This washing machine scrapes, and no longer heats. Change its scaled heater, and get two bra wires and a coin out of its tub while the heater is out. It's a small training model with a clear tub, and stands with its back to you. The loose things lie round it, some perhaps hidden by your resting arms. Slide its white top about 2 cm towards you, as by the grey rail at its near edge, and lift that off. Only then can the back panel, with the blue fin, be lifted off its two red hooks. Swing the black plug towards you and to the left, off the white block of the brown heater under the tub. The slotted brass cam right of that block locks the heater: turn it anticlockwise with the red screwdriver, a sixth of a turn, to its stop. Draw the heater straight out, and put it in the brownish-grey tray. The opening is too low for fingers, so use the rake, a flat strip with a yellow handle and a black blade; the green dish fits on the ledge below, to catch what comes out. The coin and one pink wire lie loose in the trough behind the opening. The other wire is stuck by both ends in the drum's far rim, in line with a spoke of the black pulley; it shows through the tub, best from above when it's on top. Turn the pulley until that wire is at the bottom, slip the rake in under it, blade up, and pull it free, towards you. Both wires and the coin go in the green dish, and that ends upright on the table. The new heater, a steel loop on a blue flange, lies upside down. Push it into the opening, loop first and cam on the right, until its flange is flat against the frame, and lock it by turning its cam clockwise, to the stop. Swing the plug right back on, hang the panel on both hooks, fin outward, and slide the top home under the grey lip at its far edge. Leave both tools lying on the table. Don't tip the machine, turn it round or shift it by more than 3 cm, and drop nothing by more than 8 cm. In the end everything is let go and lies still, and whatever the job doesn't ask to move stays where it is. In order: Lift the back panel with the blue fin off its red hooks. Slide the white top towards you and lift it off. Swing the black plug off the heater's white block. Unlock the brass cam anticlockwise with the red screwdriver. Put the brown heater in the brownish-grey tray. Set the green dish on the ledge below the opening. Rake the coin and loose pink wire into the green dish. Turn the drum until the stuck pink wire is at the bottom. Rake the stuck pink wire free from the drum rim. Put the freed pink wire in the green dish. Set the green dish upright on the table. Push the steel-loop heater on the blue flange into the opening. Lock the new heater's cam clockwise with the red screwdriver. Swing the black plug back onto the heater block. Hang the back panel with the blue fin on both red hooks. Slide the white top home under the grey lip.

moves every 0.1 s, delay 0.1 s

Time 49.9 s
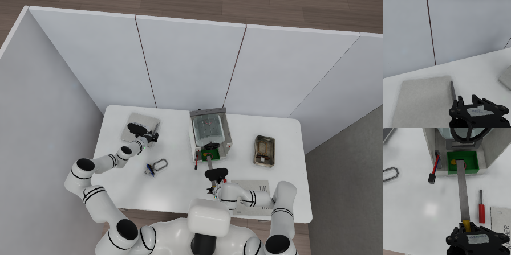C565 R536794300497597525599500514016e591722278 L459793373528574561592498461026e413692293

R509499496502498500490 L529478449505527489505
R518497492505495501490 L530478448505528489505
R523495497505484503490 L530477448504528489506
R522492504503473504490 L532476449504528489500
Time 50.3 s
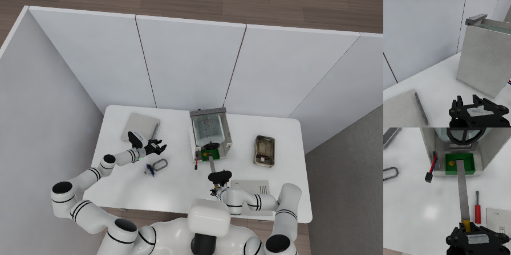C565 R540793299493595530598500522016e598719275 L473783353562562548567491426030e402698277

R521483514505461506490 L533475451505528489505
R518475518507451508490 L534475451506529489500
R513468513510452510490 L534475451506529489505
R508463507512453512490e519414487 L536474452505529489500
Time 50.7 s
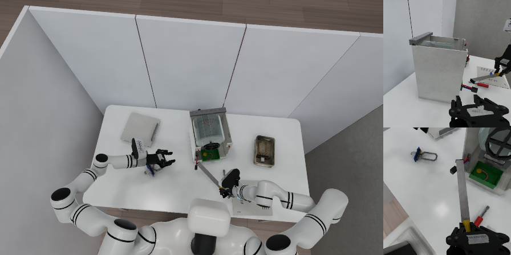C565 R546787300467592521565506576015e621696267 L487772332585548521528491404036e402703274

R503468502511463511490e509444489 L536473453506530490506
R502470505511470510490e507470485 L536474453506530490505
R503478511509482507490e505486488 L535485464504521493505
R503487511506493504490e503494493 L534494475502513495500
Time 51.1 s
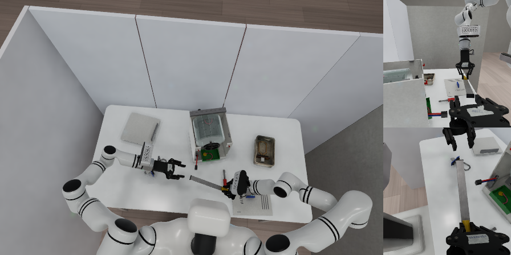C565 R545778297449585510524503597015e626678263 L501762313593535487487498401042e408706282

R504497507 L529502485501506498500
L525505492
L514504496500501500460
L505501498500501499460
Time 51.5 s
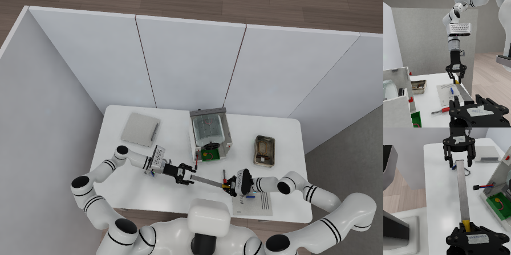C565 R546776300447584511521500598015e626677262 L511763308592533480479500402038e412709285

L501500499500500500469
L500500500500500500480
L500500500500500500480
L500500500500500500480
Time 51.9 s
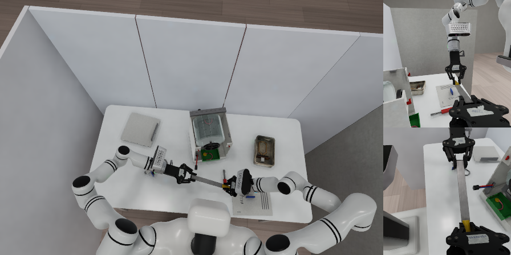C565 R546776300447584512521500598016e626677262 L512763307592533480479500402021e412709285

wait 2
R500500500500500500526
R500500500500500500526
R500500500500500500521
R500500500500500500505
L491497501505502499490
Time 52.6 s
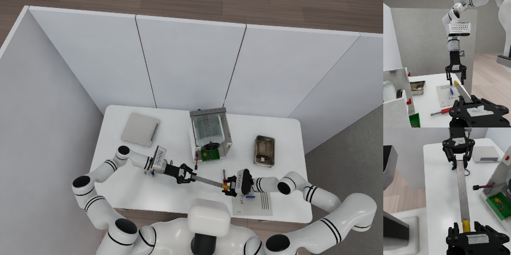C565 R546776300447584512521500598040e626677262 L512763307592533480479500402021e412709285

L482494503510503498490
R504493499 L472492508519508497490
R509486499 L467491509527512496490
R505487506507499501500 L472493510536519496490
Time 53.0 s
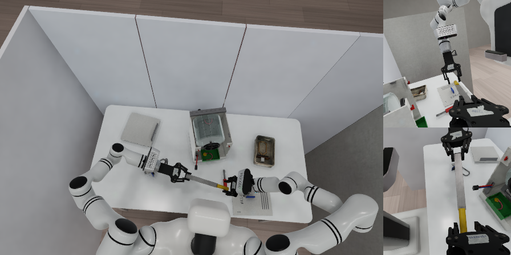C565 R547774299446584512522500598040e627676260 L504760308592533478470522407021e411707285

R499491513514499503500 L479497507542524497490
R484501527528501509500 L484496508544526497490
R474509540540503513500 L483496508545527497490
R466508536542508515500e487625415 L483496508546527497490
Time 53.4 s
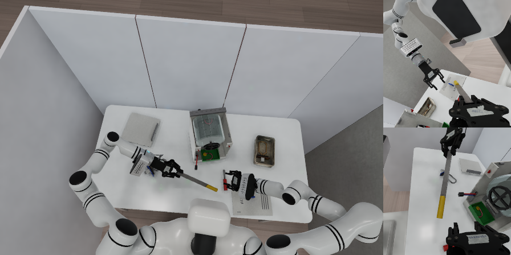C565 R546773309442573535521471594040e627683251 L495759311584545470446571454021e412703289

R474505548543517516500e457626411 L483496507546527496490
R482501552541525515500e425612420 L482495507545529495490
R488504544532529515500 L481496507543531495490
R493500539525529513500 L480495506540533494490
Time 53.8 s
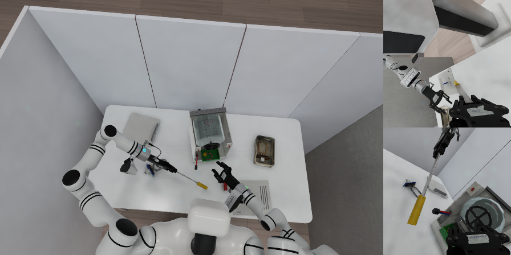C565 R536774327446529579545431556040e611725224 L487758314575559472450580533021e410698289

R494501534521528511500 L480494506539535494490
R496501531512518508500 L479494507538536494490
R495503528505507504500 L478494507537537494490
R499500518502502501500 L479494507534535494490
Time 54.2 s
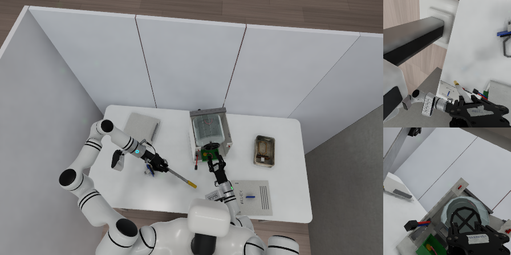C565 R534774340471501596566428521040e582742223 L479756316566569471493544589021e409694290

R498500506 L480494507532533495490
L486496505524525496490
L490497503516516497490
L494499501508507499490
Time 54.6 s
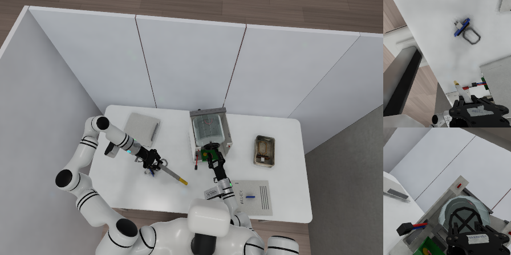C565 R533774343472500596567428520040e580743226 L471754319560576475538501593021e408692289

L498499500
hold
hold
hold
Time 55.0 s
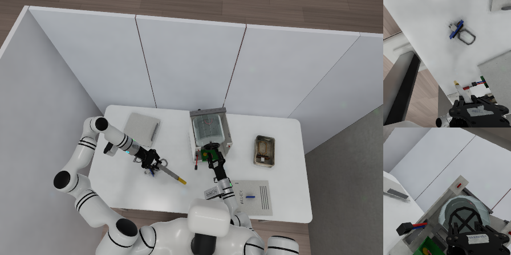C565 R534774343472500596567428520040e580743226 L471754319559577475539500592021e407692288

hold
R500499503500501500500
R499499506
R498499507
R499500505500501499500
R500501505
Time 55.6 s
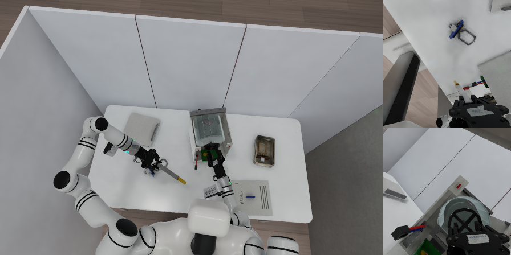C565 R533773345473500596567428519040e579743228 L471754319559577475539500592021e407692288

R500501506e504500509
R500501507e506500511
R496500505
R497501504
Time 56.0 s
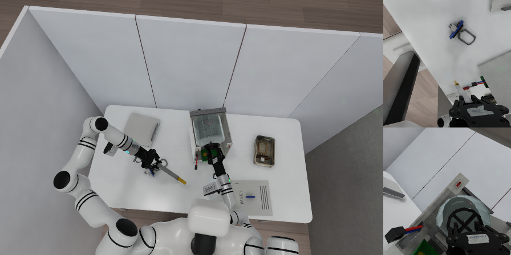C565 R533773348474500596567428518040e579743230 L471754319559577475539500592021e407692288

R499501505
R500501505
R500501505
R500501503e506499507
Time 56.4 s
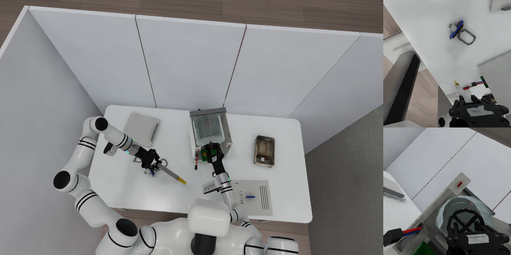C565 R533773350473500596567428518040e579743232 L471754319559577475539500592021e407692288

Re506499505
R497500498
hold
hold
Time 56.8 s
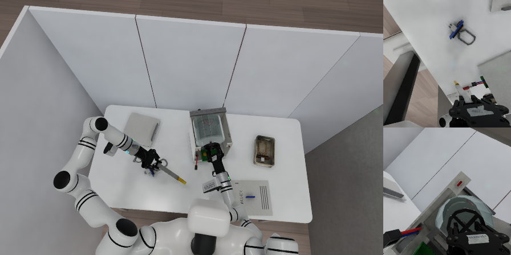C565 R533773351474500596567428518040e580743234 L471754319559577475539500592021e407692288

R500501499499500504500
R500501499497500507500
R500501500495500516500
R500500499493500524500
R499500499491499531500
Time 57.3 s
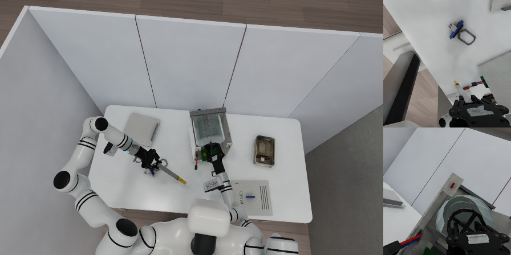C565 R533774350474501597582447523040e581743235 L471754319559577475539500592021e407692288

R499499500489500539500
R499499500488500545500
R499499499487500549500
R499498499487500548500
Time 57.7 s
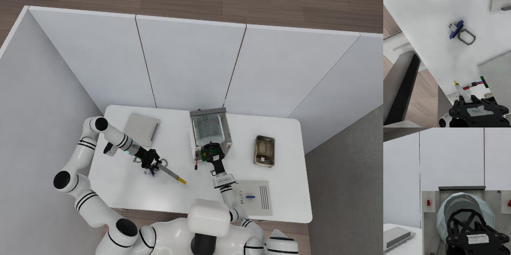C565 R533774350474501596596506526041e584743237 L471754319559577475539500592021e407692288

R499498500487500549500
R499498500487500549500
R500498500487500549500
R500498500486500550500
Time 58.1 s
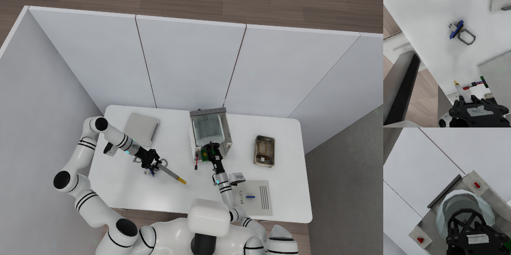C565 R532774350473501596557581515041e586742241 L471754319559577475539500592021e407692288

R500498500486500549500
R501499500487500549500
R501499500487500549500
R501500500487500545500
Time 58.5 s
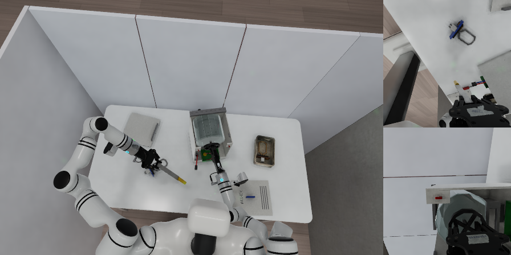C565 R532773350473500596493600498041e588741243 L471754319559577475539500592021e407692288

R501500500488500542500
R501500501490500536500
R500500500491500530500e500500499
R500500500493500524500e500500498
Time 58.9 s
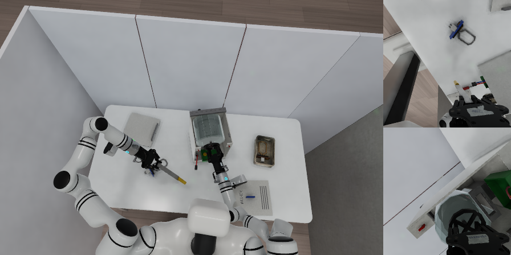C565 R532773350473500596434572481041e589740245 L471754319559577475539500592021e407692288

R501500500494500519500
R500500500496500512500
R500500500498500507500
R500500499501500498500
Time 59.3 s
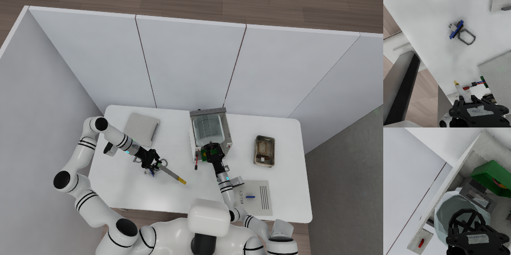C565 R533773350473501596421557477041e589740245 L471754319559577475539500592021e407692288

R500500498503500490500
R501500496504500488500
R501500494504500488500
R503500488502501493500
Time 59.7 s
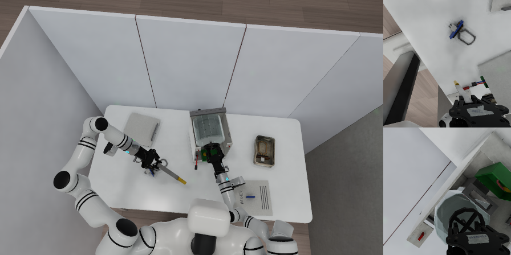C565 R533773349473500596430568480041e589740244 L471754319559577475539500592021e407692288

R503501483
R502501488
R501501496
hold
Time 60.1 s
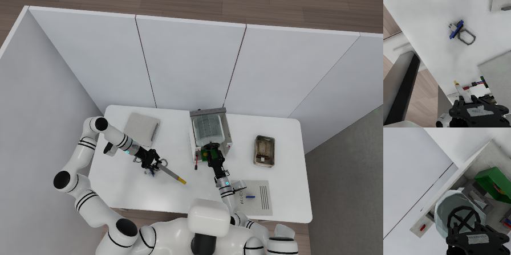C565 R533773345473500596432571481041e591740240 L471754319559577475539500592021e407692288

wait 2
R503499491500498496500
R506499483501497493500
R509495479503490478500
R510491479504484462500
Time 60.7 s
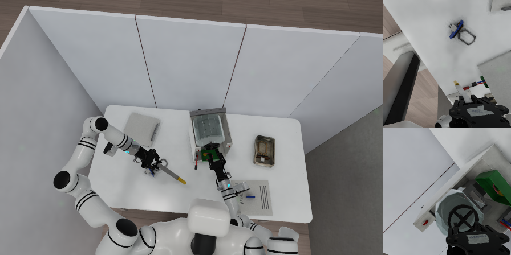C565 R534773339467503594447582478041e598736237 L471754319559577475539500592021e407692288

R513488480505480456500e552464480
R511487479506477456500e545461478
R512490479505473457500
R509492478504470457500
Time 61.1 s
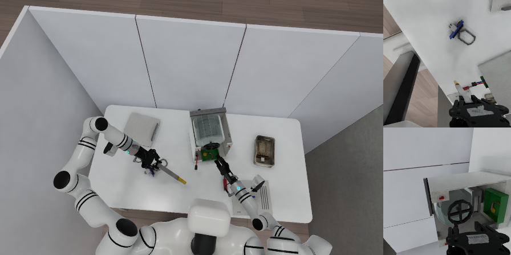C565 R539770330446526580516596479041e616720234 L471754319559577475539500592021e407692288

R506494478504466459500 L510502497498499496490
R504496478502463462500 L520504494497497491490
R506499478505460463500e515386596 L536508489495495485490
R508501475508458465500 L547510485494494481490
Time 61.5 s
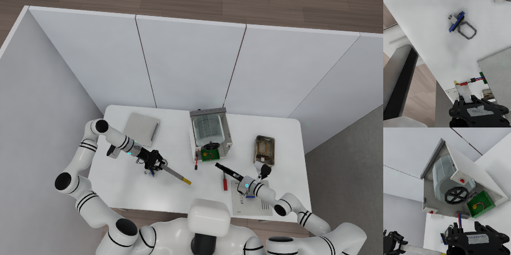C565 R540769322435553554564577502041e627698244 L477755318566571476536499593021e408696286

R517504471513455465500e473404564 L553511482493493478490
R523501470519450466500e477433529 L554511482493492478490
R523499469524447471500e489459505 L552511482493493480490
R526501463529439472500e495470496 L551510483493494481490
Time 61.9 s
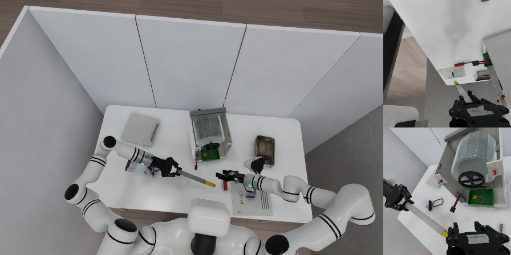C565 R541769313435569532574548547041e623669266 L497759312586546478525498597021e410712279

R530504462530440474500e498477491 L539509488496496488490
R530506465527445477500e501483489 L528508492498498495490
R513509482515468487500 L514503496
R495512495507486496500 L505500497
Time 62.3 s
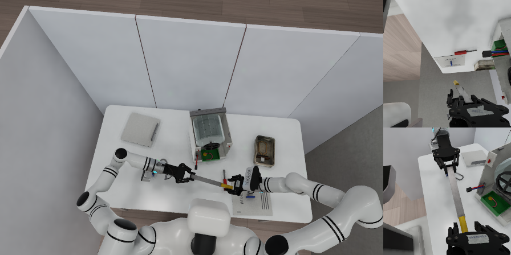C565 R550770300442581513526503597041e622663265 L511763307593533481520500598021e415723275

R489516499503494499500
R489516501
R494509502500500500460e501513503
R498502501500500500460e504508496
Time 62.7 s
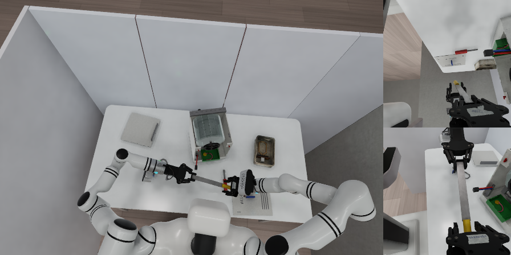C565 R546776300443581512520500598034e621666268 L511763307593533481520500598021e416723275

R499499502501501500473
R498499500500500500485
R498499500500500501485
R498499500500500501485e503504497
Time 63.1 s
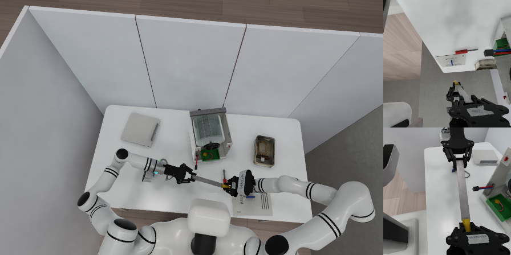C565 R546776300443581512521500598016e622668268 L511763307593533481520500598021e416723275

R498499500
R498499500
R498499500
R498499500
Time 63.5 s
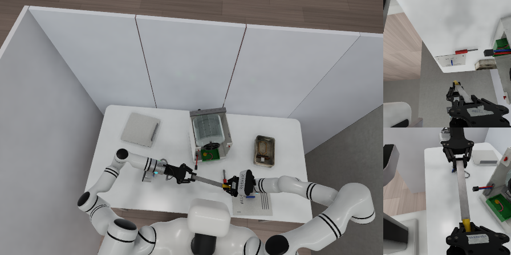C565 R546776300443581512521500598016e623669267 L511763307593533481520500598021e416723275

R498499500
R498499500
R498499500
R498499500 L500500500500500500520
R498499500 L500500500500500500520
L500500500500500500517
hold
R511504498500501500490 L491497501496499501500
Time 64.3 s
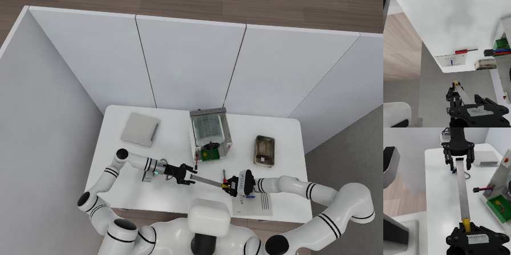C565 R545776300442581512521500598016e623670266 L512763307593533481520500598040e415723275

R520508496e515516475 L481494503492498502500
R514510497502512503490e518521467 L470492508480491508500
R500508501505521508490 L466491510470485513500
R486512497502532510490 L469494509463481518500
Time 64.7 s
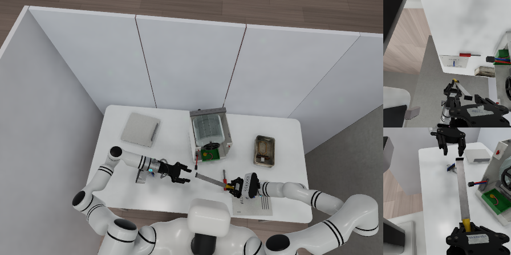C565 R550779300442579521531498595016e627676259 L504760309592535482510524597040e412718275

R481518498498541509490 L473498508457478523500
R480528494482541500490 L476497508457478524500
R481538489465540494490 L476496509457478524500
R485527495471537486490e441533577 L476496509458475522500
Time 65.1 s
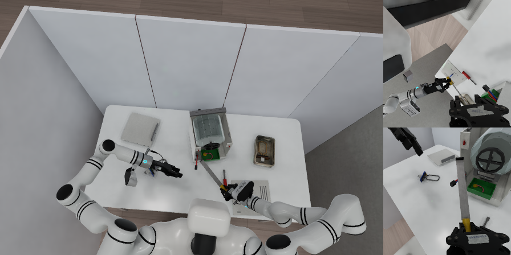C565 R545787300454579540575511565016e624688264 L493759312583552482466574558040e405703279

R491518491478536480490e425542571 L475495510459472522500
R491505496488526482490e430535549 L475495509460469521507
R490497511496516486490 L476494510462467521507
R490498521499510493490 L475495509463465521510
